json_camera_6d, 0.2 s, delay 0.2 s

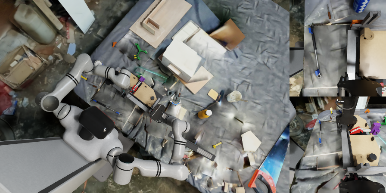R 54 98 1251, -41 -16 90, 61 -78 14, 10. L -116 -15 1265, -4 25 97, 60 -77 22, 27. Camera 1321, 0 -17 -98
{"right": {"position": [0.054, 0.098, 1.251], "rotation": [-0.677, -0.604, -0.420, 0.609, -0.781, 0.140], "gripper": 0.010}, "left": {"position": [-0.116, -0.015, 1.265], "rotation": [-0.803, -0.583, 0.124, 0.595, -0.772, 0.225], "gripper": 0.027}}

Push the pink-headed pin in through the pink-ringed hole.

{"right": {"position": [0.056, 0.099, 1.251], "rotation": [-0.674, -0.607, -0.421, 0.612, -0.778, 0.143], "gripper": 0.000}, "left": {"position": [-0.116, -0.015, 1.265], "rotation": [-0.803, -0.583, 0.124, 0.595, -0.772, 0.225], "gripper": 0.000}}
